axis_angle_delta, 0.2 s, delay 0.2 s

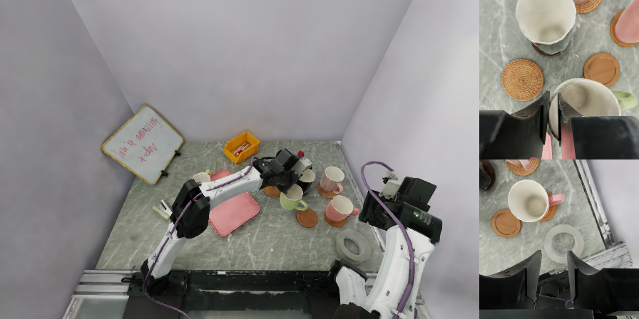R 164 -407 204, 56 -25 -79, -40 -92 0, 38. L 332 -180 138, 39 -59 -70, -84 -55 -1, 11. Camera -120 8 816, 66 2 -75, 1 -100 -1

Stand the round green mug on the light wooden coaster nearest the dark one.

right position: 0.0 0.0 0.0; gripper: 3.7
left position: -2.0 -5.9 2.1; rotation: -0.92 -0.39 0.06 3.1; gripper: 0.0
